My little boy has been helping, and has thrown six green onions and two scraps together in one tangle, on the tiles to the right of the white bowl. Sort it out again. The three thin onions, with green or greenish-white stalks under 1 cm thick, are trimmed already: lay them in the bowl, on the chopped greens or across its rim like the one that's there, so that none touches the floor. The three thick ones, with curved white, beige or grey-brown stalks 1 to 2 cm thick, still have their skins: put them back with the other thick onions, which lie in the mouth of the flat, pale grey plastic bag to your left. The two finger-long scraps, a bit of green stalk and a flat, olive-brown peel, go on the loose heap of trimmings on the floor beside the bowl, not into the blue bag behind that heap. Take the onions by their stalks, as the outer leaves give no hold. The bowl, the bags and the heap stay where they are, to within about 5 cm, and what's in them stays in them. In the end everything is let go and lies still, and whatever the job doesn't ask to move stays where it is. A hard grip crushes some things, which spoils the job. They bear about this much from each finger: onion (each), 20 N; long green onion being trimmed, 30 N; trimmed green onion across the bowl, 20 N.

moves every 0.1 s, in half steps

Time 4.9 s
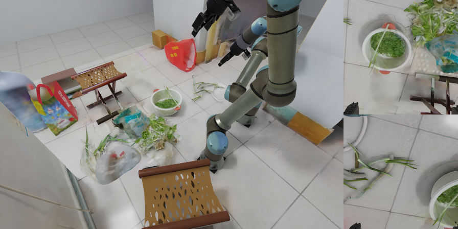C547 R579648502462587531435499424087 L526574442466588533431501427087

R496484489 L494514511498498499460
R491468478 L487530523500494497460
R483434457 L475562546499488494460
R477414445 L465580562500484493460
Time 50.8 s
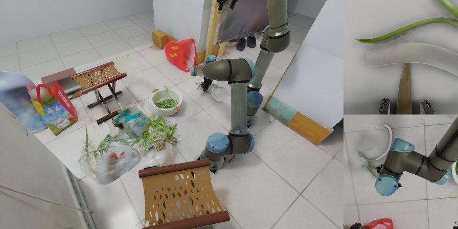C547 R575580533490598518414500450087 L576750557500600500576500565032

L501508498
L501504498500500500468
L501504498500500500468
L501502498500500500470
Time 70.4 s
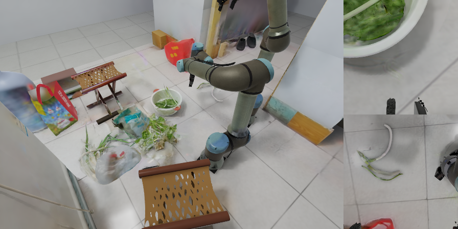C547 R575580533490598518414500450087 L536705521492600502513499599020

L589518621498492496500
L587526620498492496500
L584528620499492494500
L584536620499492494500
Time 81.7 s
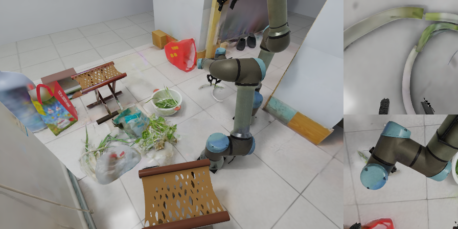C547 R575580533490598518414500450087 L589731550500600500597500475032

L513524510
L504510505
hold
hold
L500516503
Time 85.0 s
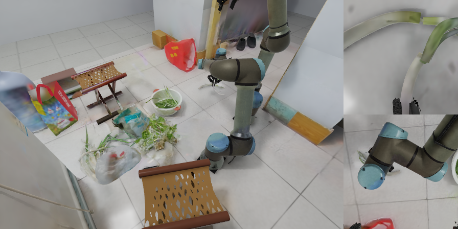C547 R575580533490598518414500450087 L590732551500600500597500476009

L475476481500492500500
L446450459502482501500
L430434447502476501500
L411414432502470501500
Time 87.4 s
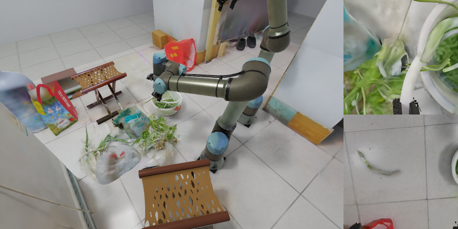C547 R575580533490598518414500450087 L473694461493600501558503581009

L375502407502468501500
L376500408502468501500
L376500405502466501500
L376500405500466503500
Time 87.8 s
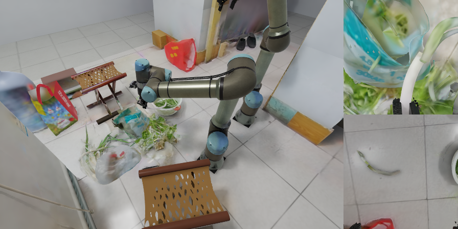C547 R575580533490598518414500450087 L450693444492600501540502592009

L376502405500466503500
L376502405502468501500
L376502405503468502500
L376502405503466502500
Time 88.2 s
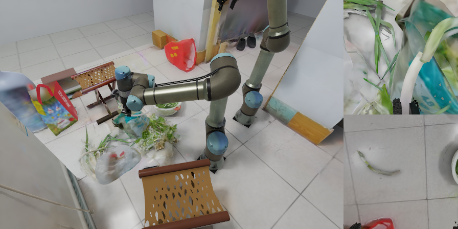C547 R575580533490598518414500450087 L427693427490600500520502598009

L376502405502466501500
L376502405502466501500
L377502404502468501500
L379508405502466501500
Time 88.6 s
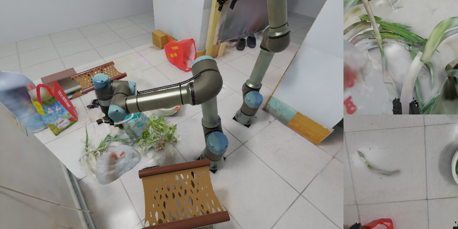C547 R575580533490598518414500450087 L404693410489599499498501600009

L379514405502466501500
L386544413502470501500
L393568416500476500500
L414604432500486500500
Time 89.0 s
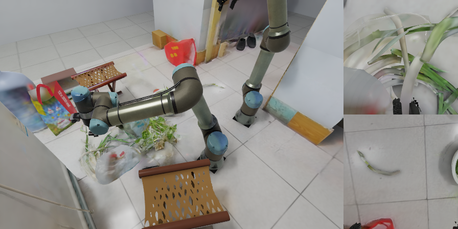C547 R575580533490598518414500450087 L384702394489599498481500598009

L430622444
L449634458
L455634463
L473618477
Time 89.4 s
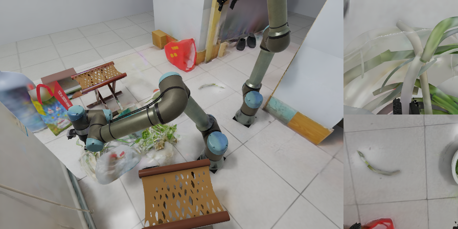C547 R575580533490598518414500450087 L373725386488599497479500598009

L484602485
L496576495
L500562497
L503544500
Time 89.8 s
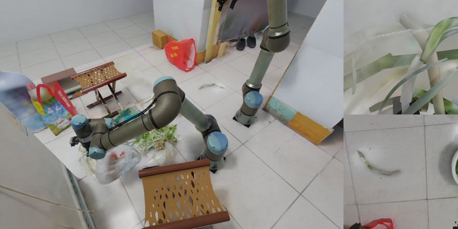C547 R575580533490598518414500450087 L372738385488599497479500598009

L503536500
L501520498
L501512498
L503506500
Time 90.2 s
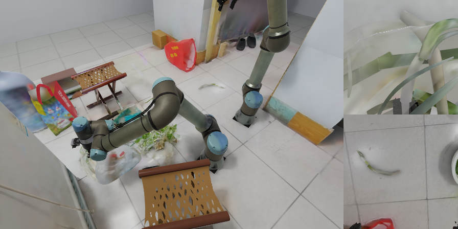C547 R575580533490598518414500450087 L372741385488599497479500598009

L503506500
L503504500
L501504498
hold
hold
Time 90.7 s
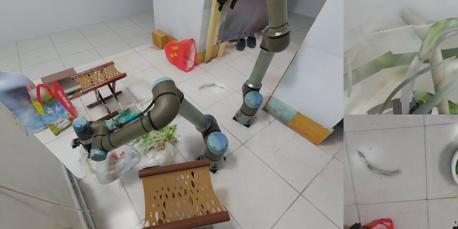C547 R575580533490598518414500450087 L372741385489599497479500598009

hold
hold
L500500500500500500523
L500500500500500500523
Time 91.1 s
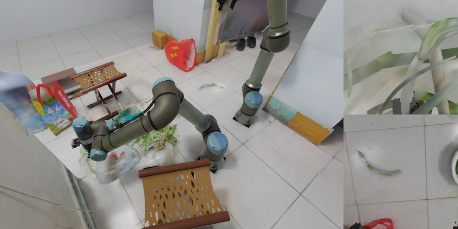C547 R575580533490598518414500450087 L372742385489599497479500598017

L500498500500500500522
L500498500500500500508
L502478501
L504458501
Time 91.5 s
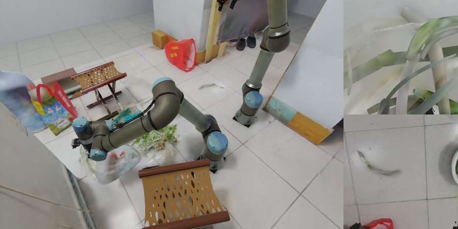C547 R575580533490598518414500450087 L373740385489599498479500598032

L504424501
L502406501500502500500
L503376502
L506358505
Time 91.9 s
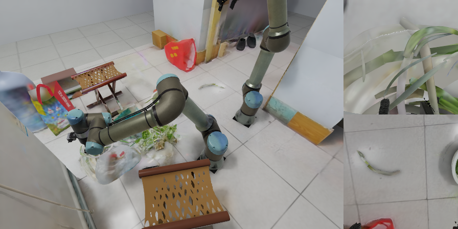C547 R575580533490598518414500450087 L374723385490599498480500598032

L527354523500502500500
L547364541
L577400571500504500500
L593428586500504500500
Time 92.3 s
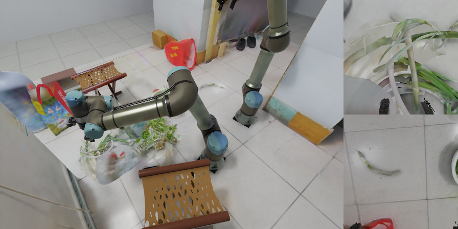C547 R575580533490598518414500450087 L384702394491600498481500598032

L612468601
L613482602501504498500
L615494603
L612494603
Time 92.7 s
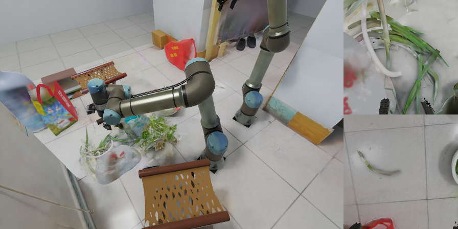C547 R575580533490598518414500450087 L405699412492600499484500599032

L614494605500502500500
L614494605
L614494605498504499500
L615496603
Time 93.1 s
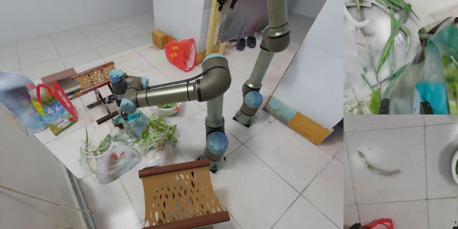C547 R575580533490598518414500450087 L426699432493600499485500599032

L615496603
L615496603500502500500
L614494605
L615496603501504498500
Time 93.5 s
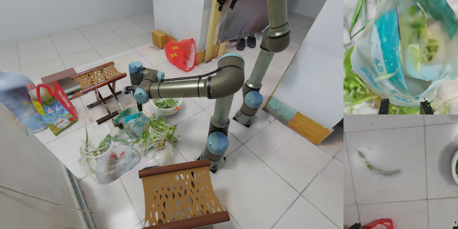C547 R575580533490598518414500450087 L447699451494600499486501599032

L615496603
L615496603
L617496604500502500500
L617498604500504497500
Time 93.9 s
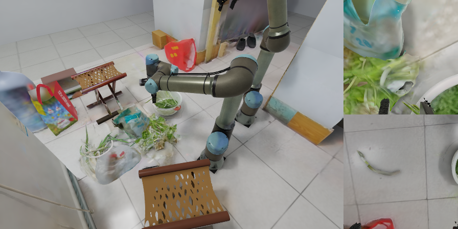C547 R575580533490598518414500450087 L468699470495600499488500599032

L615498603
L615496603
L615496603
L614496605500502500500
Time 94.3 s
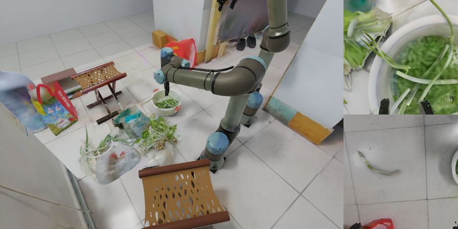C547 R575580533490598518414500450087 L490699489496600499489501599032

L614498605501504498500
L614498605
L617502604
L615504606500502500500
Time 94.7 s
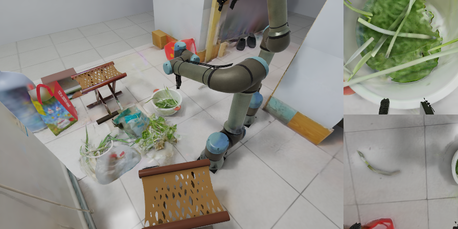C547 R575580533490598518414500450087 L511699508497600499491500600032

L614512605501504498500
L612514603
L613522602501504498500
L614524605
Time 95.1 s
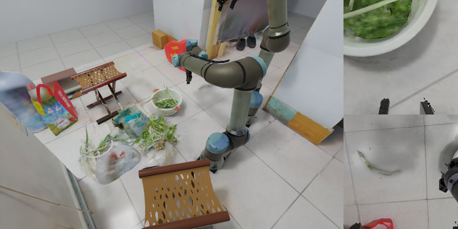C547 R575580533490598518414500450087 L532703527498600500493500600032

L612532603
L612536603501502498500
L610542599
L609544601500504497500
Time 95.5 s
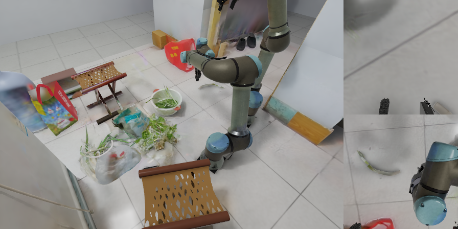C547 R575580533490598518414500450087 L552710545499600500494500600032

L609548601
L609550601
L609552598501502498500
L609552598
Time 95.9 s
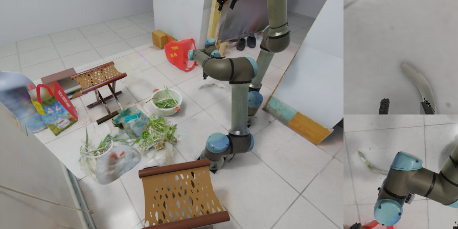C547 R575580533490598518414500450087 L572719564499600500496500600032

L597558584
L585564570501502498500
L556558543
L536546525
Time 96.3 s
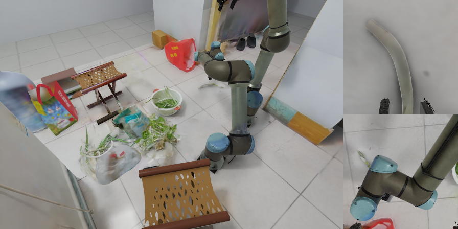C547 R575580533490598518414500450087 L585730575500600500497500600032

L514524508
L506508505
hold
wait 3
L500516503
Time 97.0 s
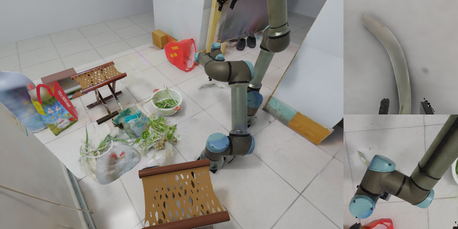C547 R575580533490598518414500450087 L586733576500600500497500600032

L500536503
L500560503
L502572501
L500566500
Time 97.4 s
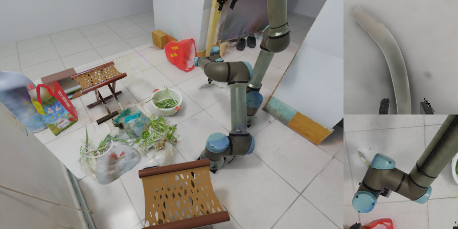C547 R575580533490598518414500450087 L586743576500600500497500600032

L500554500
L500536500
L500528500
L500514497
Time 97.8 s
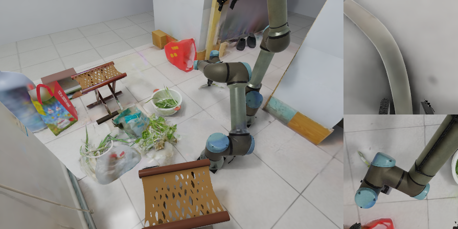C547 R575580533490598518414500450087 L586749577500600500497500600032

L500508497
L500502497499500502477
L500500500499500502477
L500500500500500500478
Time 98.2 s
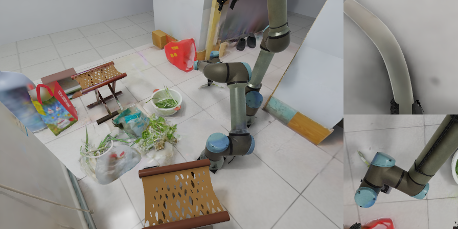C547 R575580533490598518414500450087 L586750576500600500497500600012

L500500500500500500495
hold
hold
hold
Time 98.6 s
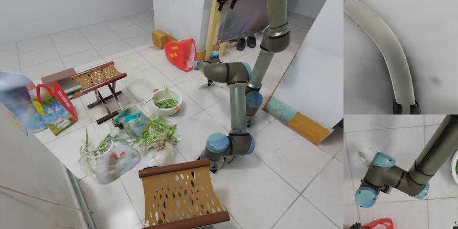C547 R575580533490598518414500450087 L586750576500600500497500600009

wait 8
L500482500
L500464500
L500430503
L500412503
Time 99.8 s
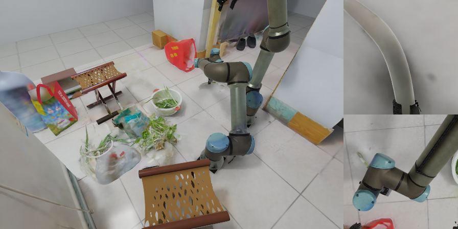C547 R575580533490598518414500450087 L586742576500600499497501600009

L500414500
L500432500
L500464500
L499484502
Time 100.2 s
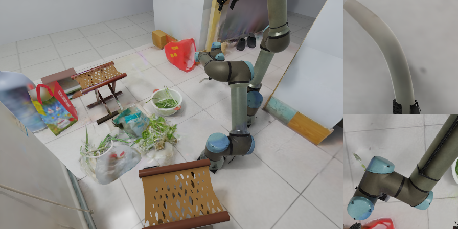C547 R575580533490598518414500450087 L586731576500600500497500600009

hold
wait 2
L489486489
L477474480
L449448461500498500500
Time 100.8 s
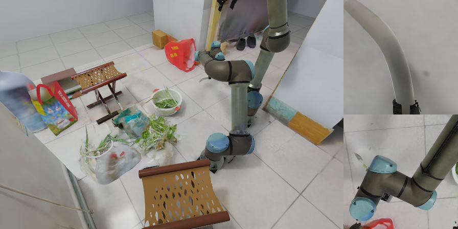C547 R575580533490598518414500450087 L584728574500600500497500600009

L433432449500496500500
L415414433500494500500
L411406429500494500500
L404404424499494502500
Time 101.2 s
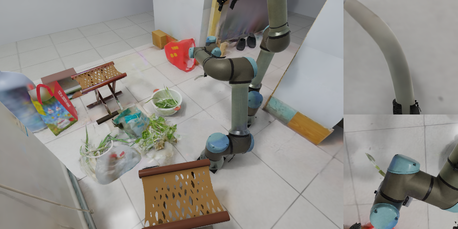C547 R575580533490598518414500450087 L569712562500600500494500600009

L404406424499494502500
L400416421499492502500
L395422417500492500500
L388438412499494502500
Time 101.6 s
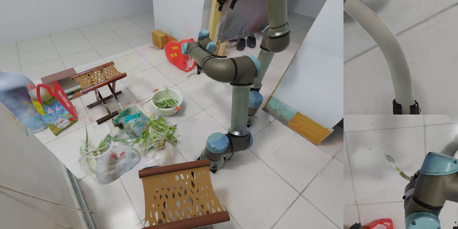C547 R575580533490598518414500450087 L550697547499600499489501599009

L386446408499494502500
L383464406499494502500
L382472404502492501500
L379488405500494500500
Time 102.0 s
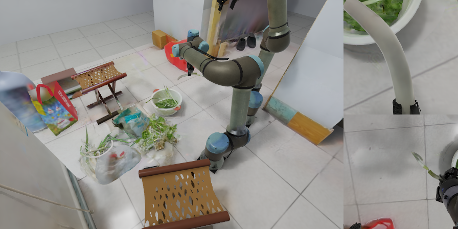C547 R575580533490598518414500450087 L529690530498600499485500599009

L379494405499494502500
L377500404499494502500
L380500403500494503500
L377502404500494500500
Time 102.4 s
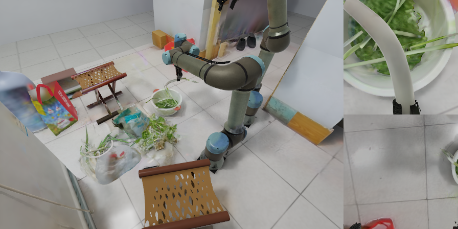C547 R575580533490598518414500450087 L507690512497600499481500598009

L380502403500494500500
L379502402500494500500
L380500403500494503500
L379502405499494502500
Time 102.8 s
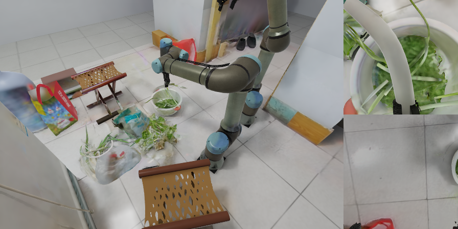C547 R575580533490598518414500450087 L484690495496600499478500598009

L380502403499494502500
L379502402500494500500
L380502403500494500500
L379502405500494500500
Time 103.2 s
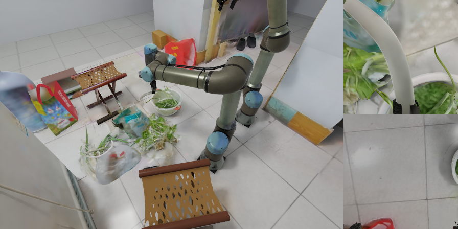C547 R575580533490598518414500450087 L462690477496600498474501597009

L379502405499494502500
L377502404499494502500
L377502404499492502500
L377502404500492500500
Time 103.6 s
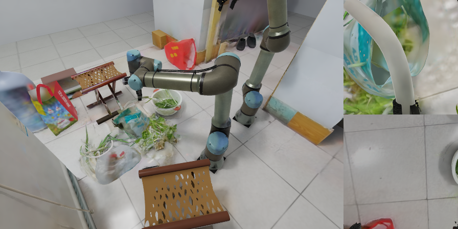C547 R575580533490598518414500450087 L440690459495600498470501595009

L377502404500494500500
L379502402500494500500
L377502404
L380504403500494500500
